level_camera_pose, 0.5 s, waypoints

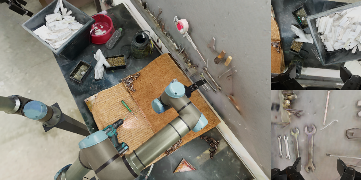R 367 836 353, 84 25 49, 25 -97 6, 74. L -545 629 682, 41 88 24, -55 3 83, 88. Camera 1210, 0 93 35, 100 0 0
R592709338584525549525403506074 L364657420541588524445503583088

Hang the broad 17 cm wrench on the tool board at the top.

R584702334581534547533406510087
